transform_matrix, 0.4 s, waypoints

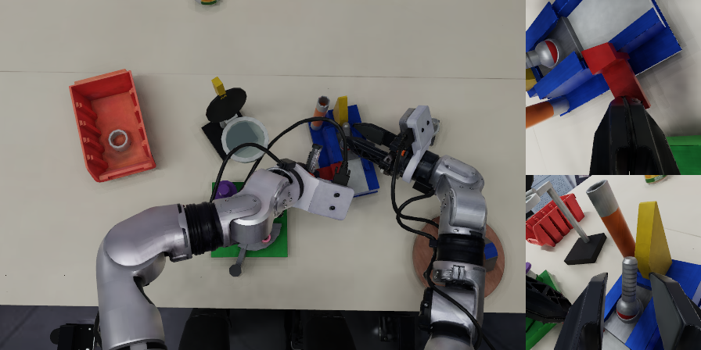R 384 -106 77, 50 83 -24, 71 -55 -44, 30. L 325 -45 43, 31 -44 -84, -85 26 -45, 0. Camera 146 33 851, 21 0 -98, 2 -100 0
right matrix: 0.501 0.708 0.497 0.384 -0.053 -0.548 0.834 -0.106 0.864 -0.444 -0.237 0.077; gripper: 0.030
left matrix: -0.416 -0.855 0.311 0.325 -0.861 0.260 -0.437 -0.045 0.293 -0.449 -0.844 0.043; gripper: 0.000

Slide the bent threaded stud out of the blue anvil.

right matrix: 0.507 0.707 0.493 0.388 -0.043 -0.550 0.834 -0.097 0.861 -0.444 -0.248 0.069; gripper: 0.031
left matrix: -0.414 -0.858 0.303 0.323 -0.863 0.264 -0.431 -0.044 0.290 -0.440 -0.850 0.028
